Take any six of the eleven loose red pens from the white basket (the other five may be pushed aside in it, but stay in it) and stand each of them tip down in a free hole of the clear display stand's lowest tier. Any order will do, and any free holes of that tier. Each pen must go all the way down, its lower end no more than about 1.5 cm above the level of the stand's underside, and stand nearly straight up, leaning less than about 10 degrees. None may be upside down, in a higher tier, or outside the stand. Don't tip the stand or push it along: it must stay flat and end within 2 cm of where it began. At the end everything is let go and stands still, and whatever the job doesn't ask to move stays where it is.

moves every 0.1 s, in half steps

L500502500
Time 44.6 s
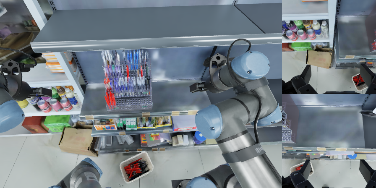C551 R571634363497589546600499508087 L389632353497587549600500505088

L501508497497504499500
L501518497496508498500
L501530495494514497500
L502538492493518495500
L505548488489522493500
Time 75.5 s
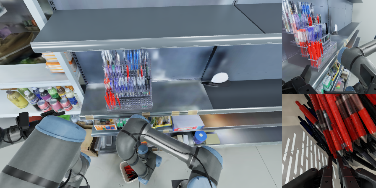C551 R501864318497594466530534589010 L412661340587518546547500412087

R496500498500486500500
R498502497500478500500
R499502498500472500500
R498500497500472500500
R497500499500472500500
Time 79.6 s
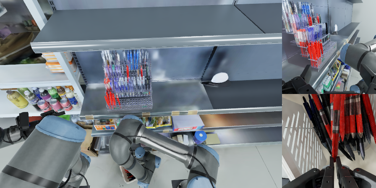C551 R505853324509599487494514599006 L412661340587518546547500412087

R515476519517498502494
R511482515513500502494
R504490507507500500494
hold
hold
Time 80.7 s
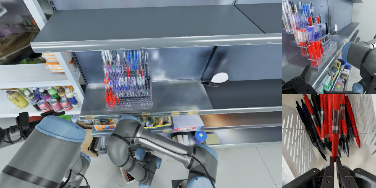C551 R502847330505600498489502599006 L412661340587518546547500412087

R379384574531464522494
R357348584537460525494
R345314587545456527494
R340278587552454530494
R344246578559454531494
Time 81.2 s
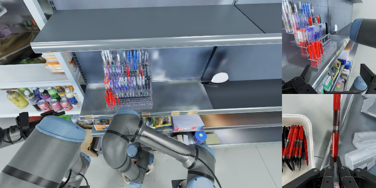C551 R467806350479593530460463584006 L412661340587518546547500412087

R402326547539470519494
R414310538542472517494
R420274537549472520494
R430296531543476519494
R447290521543482519494
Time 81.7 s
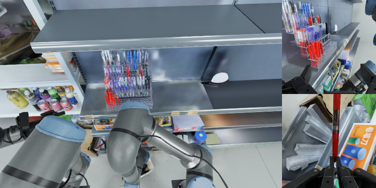C551 R448760359456573553453432556005 L412661340587518546547500412087

R466264513549484518494
R469286511544484516494
R494292506543488515494
R517282502545492518494
R540204498558494524494
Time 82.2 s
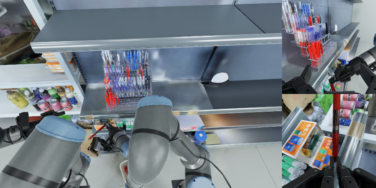C551 R444714361443547568459413525005 L412661340587518546547500412087

R568234493552500523494
R585266491546506520494
R598302490540508518494
R600338493531510514494
R596374495524510514494
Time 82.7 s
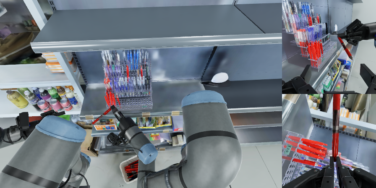C551 R465659359442509581474404492005 L412661340587518546547500412087

R584406498518510511494
R565436497513508506494
R541462499506504503494
R516484500
R503498501
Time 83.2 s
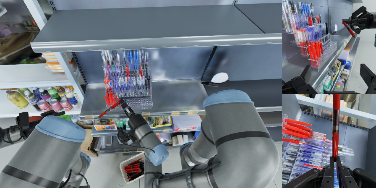C551 R476648359445500584478403486005 L412661340587518546547500412087

hold
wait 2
R500502500522500469494
R500502500542500437494
R500502500558500412494
R500500500558500412494
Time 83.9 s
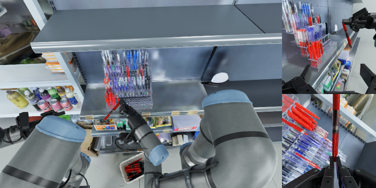C551 R475648359445500584451419468005 L412661340587518546547500412087

R503500501557500414494
R503500501557500414494
R500502500557500414494
R500502500558500412494
R500500500537500444494
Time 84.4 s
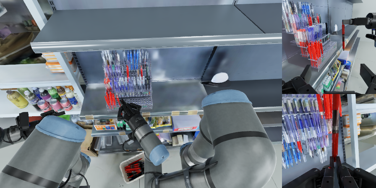C551 R475648359445500583417494445005 L412661340587518546547500412087

R501500502516500475494
hold
hold
hold
hold
R498502508
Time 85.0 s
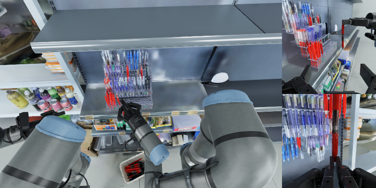C551 R476648359445500583417500445005 L412661340587518546547500412087

R491504533501500502494
R486510568504500502494
R489518601505502501494
R497526615507502500494
R507526609
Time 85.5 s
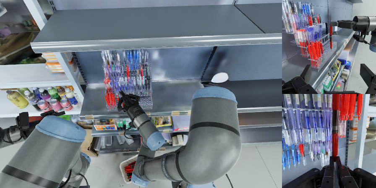C551 R474650374446497584416500446005 L412661340587518546547500412087

R510522577504500500494
R508510537
R502504508
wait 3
R500510500
R499518498
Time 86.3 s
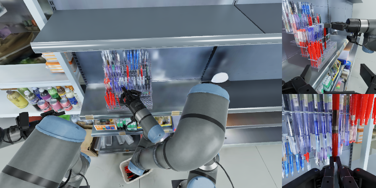C551 R475654384446495584416501446005 L412661340587518546547500412087

R499530498
R499534498
R498524501
R498524501
R500524500
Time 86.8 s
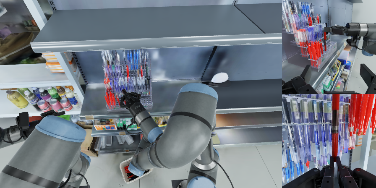C551 R475658384446495584416501446005 L412661340587518546547500412087

R500522500
R500522500
R498526501
R500524500
R500522500
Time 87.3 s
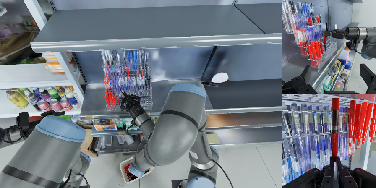C551 R475664384446495584416501446005 L412661340587518546547500412087

R500522500
R498524501
R500520500
R500516500
R500516500
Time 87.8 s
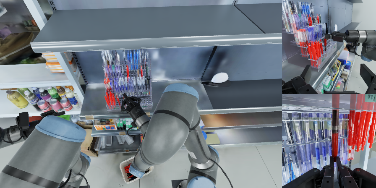C551 R475668384446495584416501446005 L412661340587518546547500412087

R498514501
R498508501
hold
R500502500499500498514
R500502500499500498514
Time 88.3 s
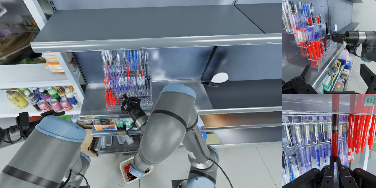C551 R475670384446496584416502446011 L412661340587518546547500412087

R500502500499500498514
hold
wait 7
R504498495
R506496490
R508496486
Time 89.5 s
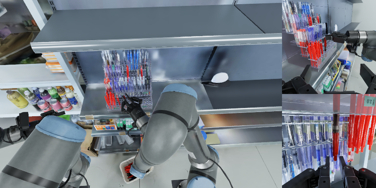C551 R476669383446496584416502446019 L412661340587518546547500412087

R506496487
R507496489
R508488486
R509480483
R511474482
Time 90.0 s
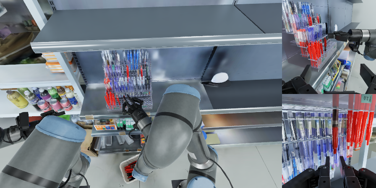C551 R478667380446496584416502446019 L412661340587518546547500412087

R506480487
R503490494
hold
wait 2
R499500498499500503500
R499500494495500507500
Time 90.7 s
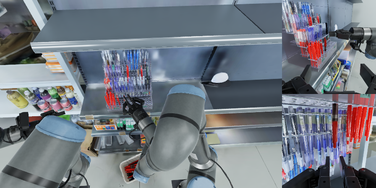C551 R478665378446496584416501446019 L412661340587518546547500412087

R499500487488498516500
R500502479483498523500
R501500474478498531500
R503500468474500538500
R503498466469498543500
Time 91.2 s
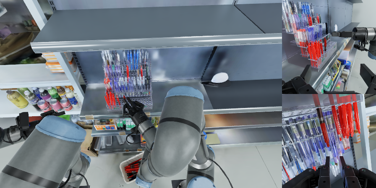C551 R479665373446497584419474447019 L412661340587518546547500412087

R504498463467498547500
R507498464466498549500
R509500463466500549500
R510500465466500549500
R511498466467498547500
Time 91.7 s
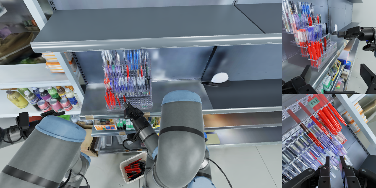C551 R480665366446498584435437457019 L412661340587518546547500412087

R511498471469498546500
R511498475471500542500
R510500478474500536500
R510498481478500531500
R506500487485500522500
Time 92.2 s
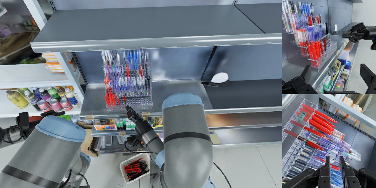C551 R483665360445500584459413473019 L412661340587518546547500412087

R502500492490500515500
R502500496496500505500
hold
hold
hold
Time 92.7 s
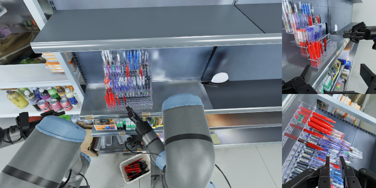C551 R483665359446500584464410477019 L412661340587518546547500412087

hold
R493506500498498501500
R478522499496496500500
R454548496489492497500
R433578495484488496500
R415610493475486493500
R407644491467484491500
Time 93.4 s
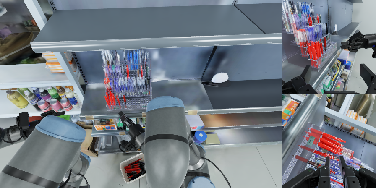C551 R470680358439512578463408485019 L412661340587518546547500412087

R408678488459486489500
R418714485451488487500
R435748480443492485500
R460774475434498482500
R490792467429506481500
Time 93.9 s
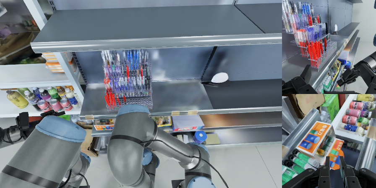C551 R455732353438549561453414521019 L412661340587518546547500412087

R522802458425514478500
R556802445423522478500
R584794433423528475500
R610776423425534474500
R627750416428538472500
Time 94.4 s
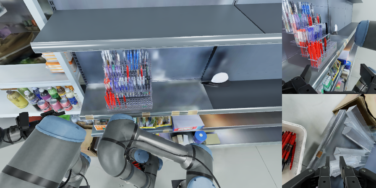C551 R470797339459586530450452572019 L412661340587518546547500412087

R635718411436542472500
R633684410443542473500
R624650415451538475500
R606616428460532479500
R583582443472524484500
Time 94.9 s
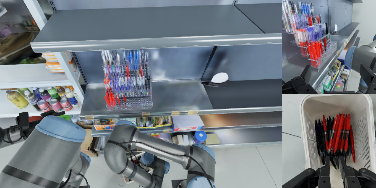C551 R497834320482598500470494595019 L412661340587518546547500412087

R552548466482516489500
R525520483493508495500
R507506496
hold
hold
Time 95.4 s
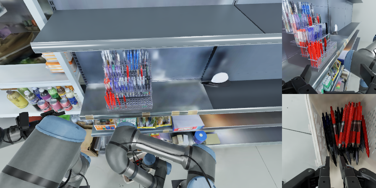C551 R502838317485599496474500597019 L412661340587518546547500412087

hold
R500516507501500497500
R492552523502498492500
R485594543504496484500
R481618555506494478500
R483610554506492478500
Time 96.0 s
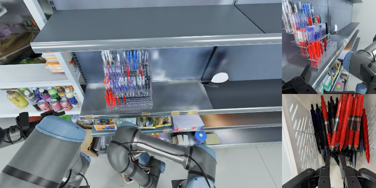C551 R499854324495600499472500596019 L412661340587518546547500412087

R488576539504494484500
R495536519502498492500
R499510505
hold
hold
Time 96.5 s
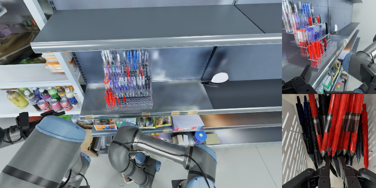C551 R498861328500600500470500595019 L412661340587518546547500412087

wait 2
R503510501500500500494
R503518501500498500494
R503522501500498500495
R501516502
R501510502
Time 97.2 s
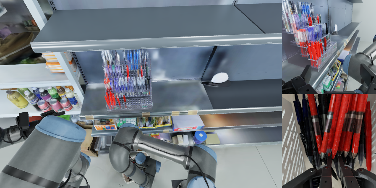C551 R498864328500600500470500595013 L412661340587518546547500412087

R500508500
R492504502501504502500
R484502505501506502500
R479500507503508501500
R476498507503506501500
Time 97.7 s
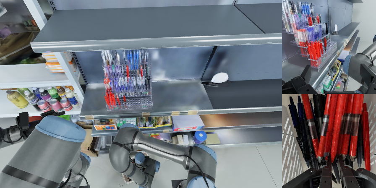C551 R496865329500600501473499596013 L412661340587518546547500412087

R475498505505506501500
R473496502506504503500
R474498499508504502500
R476498498508504502500
R478500499508502502500
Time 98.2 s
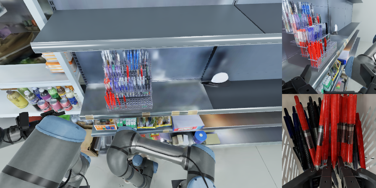C551 R491865329499600506477494597013 L412661340587518546547500412087

R478500499506500503500
R478500499505498501500
R478500499505500501500
R485500497
R483498498503498501500
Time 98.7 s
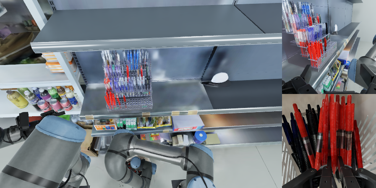C551 R487865329498599510477489597013 L412661340587518546547500412087

R486500499
R483500498501496502500
R481498499
R500500500500500500500
R500500500
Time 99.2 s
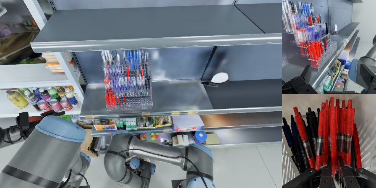C551 R485865329497599511475489596013 L412661340587518546547500412087

R512500500
R504500500
hold
hold
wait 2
R500500500500500500486
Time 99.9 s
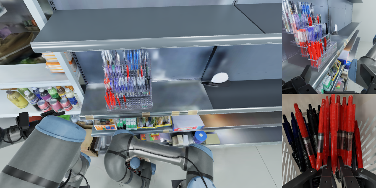C551 R487865329498599511476489596013 L412661340587518546547500412087

R500500500500500500486
R500500500500500500487
R502500499500500500491
R502500499500500500491
R500500500500500500491
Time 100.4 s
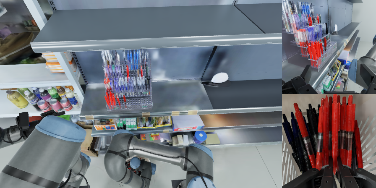C551 R487865329498599511476489596008 L412661340587518546547500412087

hold
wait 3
R500494500
R500488500
R511488503497500499491
R517492506493500500491
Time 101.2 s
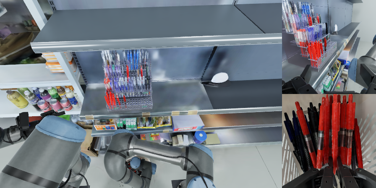C551 R489864329499600510476490597008 L412661340587518546547500412087

R523498508492502498491
R523498508492502498491
R526498508495502499491
R524498509495500499491
R525498507493500500491
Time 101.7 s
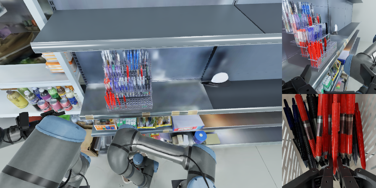C551 R494864330500600505477496597008 L412661340587518546547500412087

R527500507492500498491
R523498508493500500491
R510502506
R501506502
R498506501
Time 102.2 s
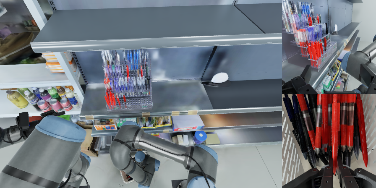C551 R498865331501600500477500597008 L412661340587518546547500412087

R500504500
R498500501500500500514
R498500501500500500506
R500500500500500500506
hold
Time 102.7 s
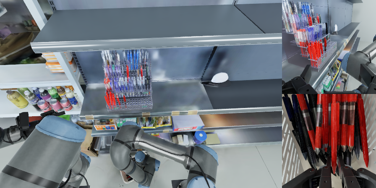C551 R498865331501600500477500597015 L412661340587518546547500412087

hold
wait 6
R497492499
R496484500
R487486498503500501500
R482492497
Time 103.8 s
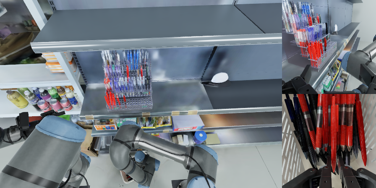C551 R497863331501600501477500597014 L412661340587518546547500412087

R479498496505500501500
R482500497
R480498498505500501500
R485500497
R487500498
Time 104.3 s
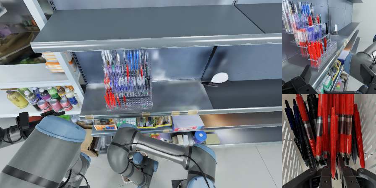C551 R494863330501600504477497597014 L412661340587518546547500412087

R489500497503500501500
R489500497
R487498498504500500500
R492500498
R492500498
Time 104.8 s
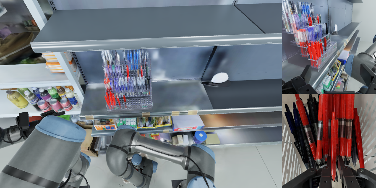C551 R492863330501600506477495597014 L412661340587518546547500412087

R490500499503500501500
R490498499
R488498500
R493500500
R492500498501500502500
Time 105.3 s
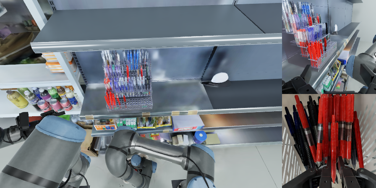C551 R491863330501600507477494597014 L412661340587518546547500412087

R490498499
R490498499
R495500499503500501500
R493500500
R490500499
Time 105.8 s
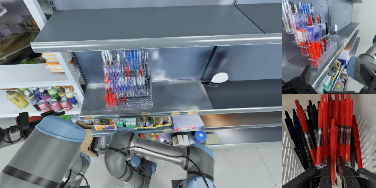C551 R489862329500600508477492597014 L412661340587518546547500412087

R495500499
R495500499
hold
hold
R496500500
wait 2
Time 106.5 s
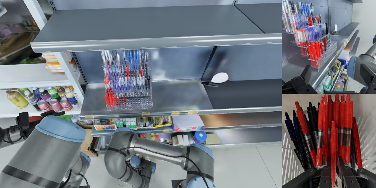C551 R488863329500600508477492597014 L412661340587518546547500412087

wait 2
R500506500
R500512500
R500514500
R504514500
R504508500
R504506500
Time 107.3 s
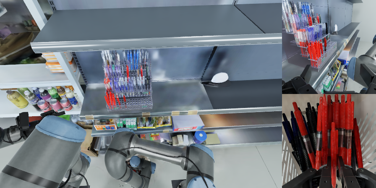C551 R488865329499600508477492597014 L412661340587518546547500412087

R504502500499498498485
R504502500499498498485
R504502500499500498486
R500500500500500500491
R500500500500500500491
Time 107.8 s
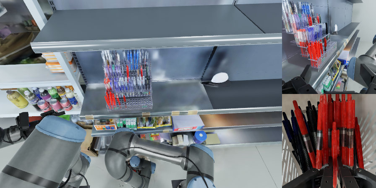C551 R488865329500600508476492597009 L412661340587518546547500412087

R500500500500500500491
hold
hold
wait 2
R502488499
R501476497
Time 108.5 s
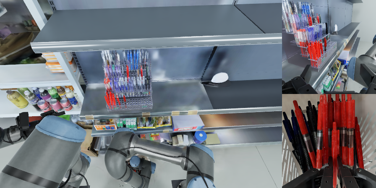C551 R488864329500600508477492597009 L412661340587518546547500412087

R499472498
R502472499
R509474499
R514472501
R515472503
